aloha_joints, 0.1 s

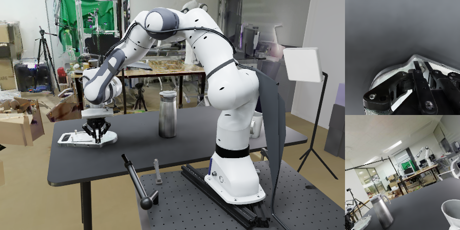R joints 39 40 9 -103 -8 144 48, 442 473 36, 0 0 -100, -5 100 0, 13. Camera -774 403 587, 91 -22 -34, -23 -97 2
[0.675, 0.705, 0.151, -1.806, -0.142, 2.505, 0.845, 0.14]

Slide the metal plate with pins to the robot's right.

[0.644, 0.651, 0.160, -1.869, -0.134, 2.515, 0.813, 0.00]
